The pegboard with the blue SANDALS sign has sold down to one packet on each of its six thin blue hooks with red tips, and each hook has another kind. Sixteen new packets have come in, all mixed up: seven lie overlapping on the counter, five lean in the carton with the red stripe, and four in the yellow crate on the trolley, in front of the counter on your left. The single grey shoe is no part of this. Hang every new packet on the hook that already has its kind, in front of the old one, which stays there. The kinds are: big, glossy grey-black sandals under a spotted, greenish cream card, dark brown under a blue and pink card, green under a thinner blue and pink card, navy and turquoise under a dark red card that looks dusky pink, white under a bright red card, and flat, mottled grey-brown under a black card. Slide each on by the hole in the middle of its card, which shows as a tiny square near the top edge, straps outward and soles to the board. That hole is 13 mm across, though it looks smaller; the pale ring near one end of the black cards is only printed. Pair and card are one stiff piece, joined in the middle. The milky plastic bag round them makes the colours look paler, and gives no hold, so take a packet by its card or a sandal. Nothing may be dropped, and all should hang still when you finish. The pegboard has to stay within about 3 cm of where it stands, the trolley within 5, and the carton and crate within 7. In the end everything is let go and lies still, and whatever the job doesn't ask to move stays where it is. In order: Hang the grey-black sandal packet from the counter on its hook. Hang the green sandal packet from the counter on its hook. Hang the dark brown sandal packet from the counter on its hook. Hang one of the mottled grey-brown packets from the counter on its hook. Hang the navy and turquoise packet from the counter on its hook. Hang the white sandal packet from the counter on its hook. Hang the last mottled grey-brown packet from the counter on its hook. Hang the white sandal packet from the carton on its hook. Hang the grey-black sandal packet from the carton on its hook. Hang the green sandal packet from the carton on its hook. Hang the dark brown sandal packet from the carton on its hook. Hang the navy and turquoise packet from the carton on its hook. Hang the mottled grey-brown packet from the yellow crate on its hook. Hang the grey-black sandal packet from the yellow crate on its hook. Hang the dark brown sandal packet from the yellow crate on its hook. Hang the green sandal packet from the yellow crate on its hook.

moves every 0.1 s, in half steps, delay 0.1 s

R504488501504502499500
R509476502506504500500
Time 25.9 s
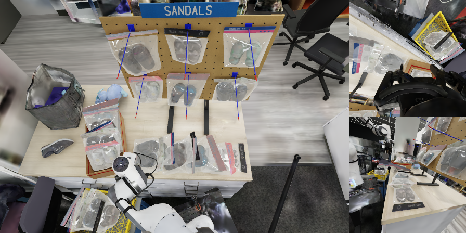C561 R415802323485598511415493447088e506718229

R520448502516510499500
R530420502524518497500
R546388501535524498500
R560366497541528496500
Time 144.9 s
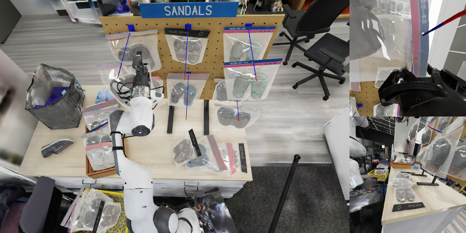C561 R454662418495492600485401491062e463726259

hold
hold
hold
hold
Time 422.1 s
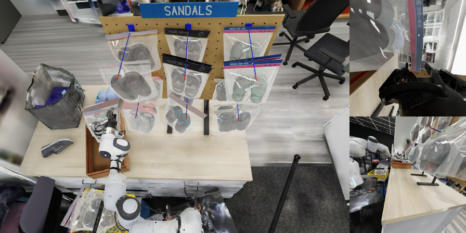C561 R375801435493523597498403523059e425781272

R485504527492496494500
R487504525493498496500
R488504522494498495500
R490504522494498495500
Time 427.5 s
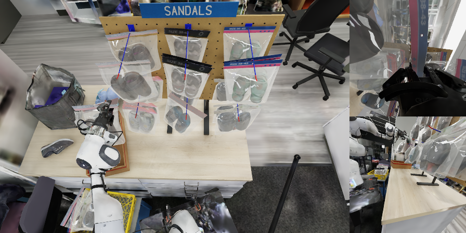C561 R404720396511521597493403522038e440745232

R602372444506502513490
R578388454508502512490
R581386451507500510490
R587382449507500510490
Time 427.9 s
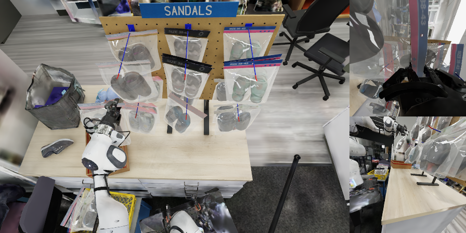C561 R418711391512523597495403524038e447740227

R605368439509502508490
R580384447511502509490
R583382444511500509490
R587378441512502507490
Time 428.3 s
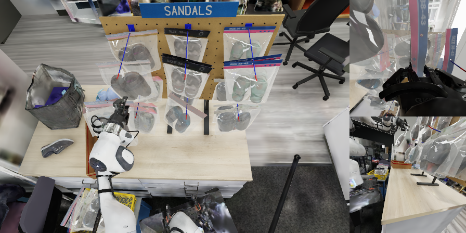C561 R431701387513524596495403525038e453736223

R605366433514502506490
R580380440514502506490
R572380447514502506490
R563380454514502506490
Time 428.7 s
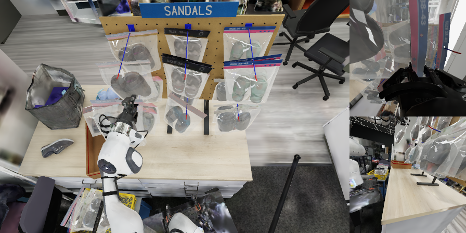C561 R444692383513524596494403525038e458733220

R554376463514502506490
R543372470514502506490
R527380477515502508490
R515390481515502508490
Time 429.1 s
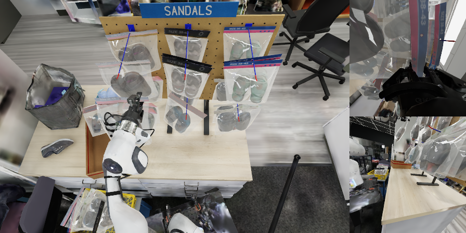C561 R451685382514523596494403524038e462731220

R510402478515502508490
R509410474514502506490
R510416472514504506490
R510418470514504506490
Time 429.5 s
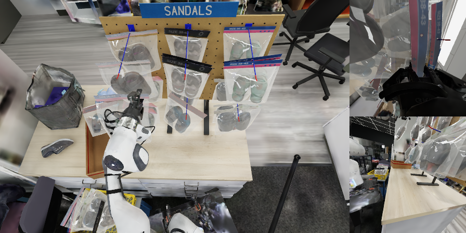C561 R451683383513524596494403525038e463729222

R510420470514504506490
R509420468515504508490
R510430472514504506490
R510454478510506505490
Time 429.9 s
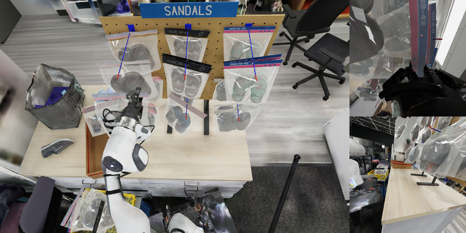C561 R452677381512521597494403522038e464729222

R507480488506504505490
R503498495501504504490
R501506498
R500508500
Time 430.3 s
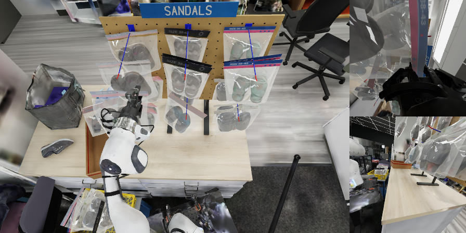C561 R453672379514518597496402519038e463729222

R499506502
R499506502
R497506503
R497506503
R496504501
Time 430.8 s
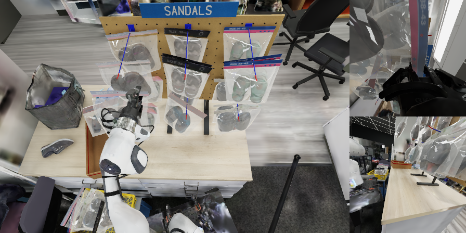C561 R453672379514518597497402519038e463730222

hold
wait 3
R500500500500502500490
R501502502498506501490
R502502501498510501490
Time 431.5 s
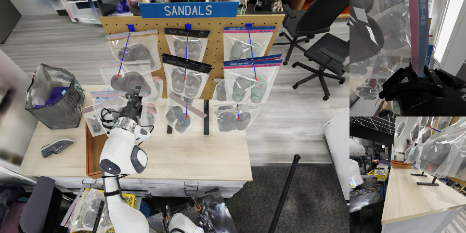C561 R453673379514519597497402519038e463730222

R502502501496512501490
R502498499496514499490
R502494499496514499490
R502490499498510499490
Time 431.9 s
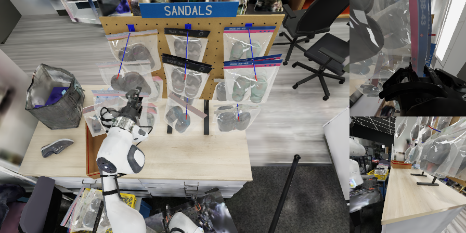C561 R453675379519521596499402521038e460731223

R502488499499506498490
R504488499
R504488499
R504488499
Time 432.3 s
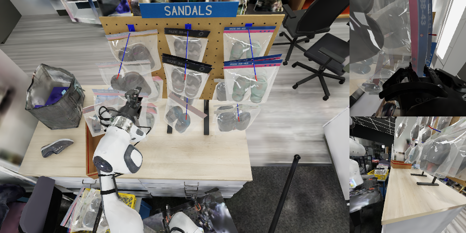C561 R453675379522521595499402522038e458732224

R504490499
R502492501
R502496501
R501498504
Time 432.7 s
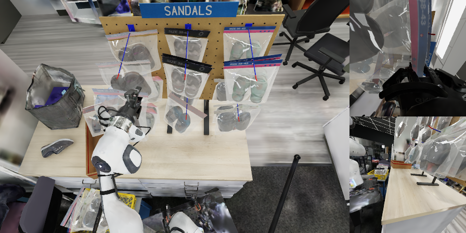C561 R453673379523521595499402522038e458732224

hold
hold
hold
hold
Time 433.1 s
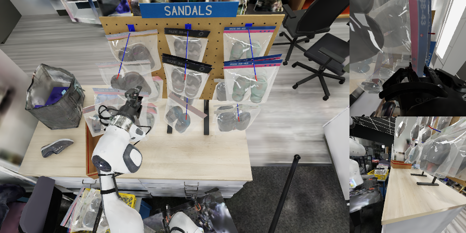C561 R454673379523521595499402522038e458731225

R496502499
R495502497
R496502499
R498502499
R498502499
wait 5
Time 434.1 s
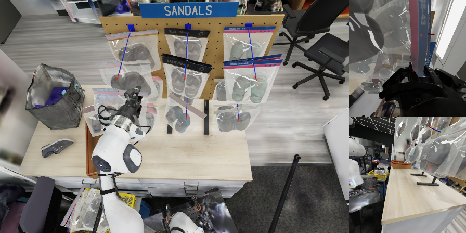C561 R453673379522521595499402522038e459731225

hold
R501496502
R502492506
R502478512
R499462519
R500450527
R500442535
R503448539
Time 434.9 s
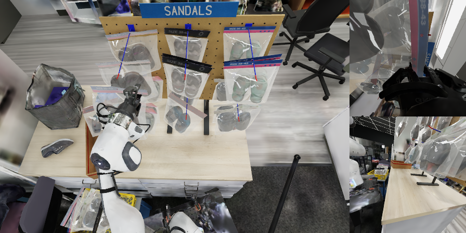C561 R453670381522521595499402522038e460730227

R504454541
R502466535
R502476529
R501484518
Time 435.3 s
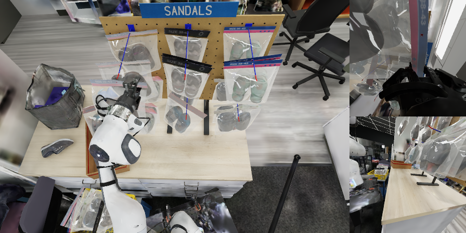C561 R453664386522521595499402522038e462727234

R499488511
R500490506
R499492504
R501492504
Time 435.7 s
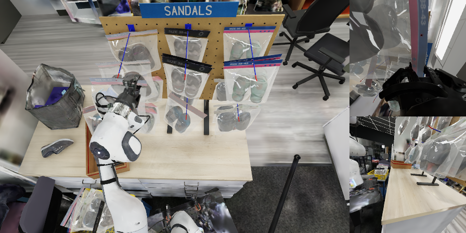C561 R453664386521521595499403522038e462726236

R504492505
R504494505
R503496503
hold
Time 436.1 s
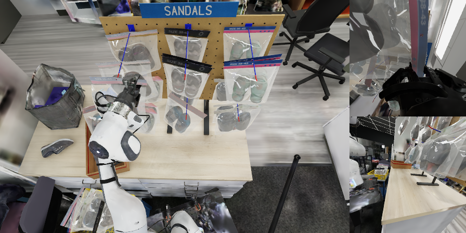C561 R453663387522521595499402522038e462727236

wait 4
R498500501
R499500502
R500500506
R500498508
R502498512
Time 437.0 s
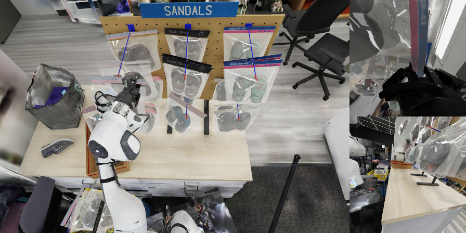C561 R453663387522521595499402522038e462727237

R502496512
R502496512
R502496512
R500496513
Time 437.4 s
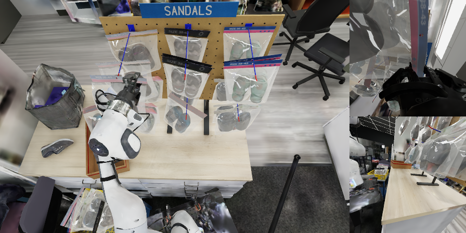C561 R453663389523521595499402522038e462726238

R500496513
R500496513
R502496512
R502498512
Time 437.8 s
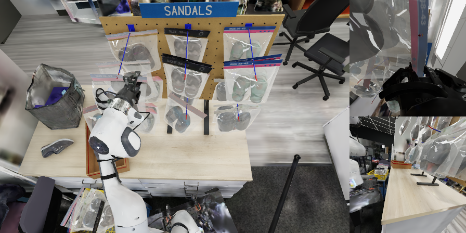C561 R453663390523521595499402522038e462726240

R502500512
R499500511
R498500509
R498498507
